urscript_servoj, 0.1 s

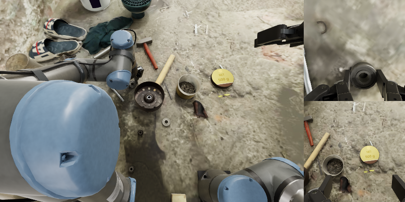R joints -71 -54 -111 -76 83 15, 375 -309 417, 49 3 -87, 3 -100 -2, 87. L joints -93 -106 -121 -43 90 -39, 478 103 13, 0 0 -100, 58 -82 0, 42. Camera 77 2 745, 39 0 -92, 0 -100 0
servoj([-1.2448, -0.9370, -1.9459, -1.3279, 1.4417, 0.2557]) # right
rq_move(1) # right
servoj([-1.6237, -1.8542, -2.1096, -0.7490, 1.5749, -0.6790]) # left
rq_move(134) # left

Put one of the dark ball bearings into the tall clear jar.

servoj([-1.6201, -1.8350, -2.0994, -0.7825, 1.5745, -0.6770]) # left
rq_move(252) # left
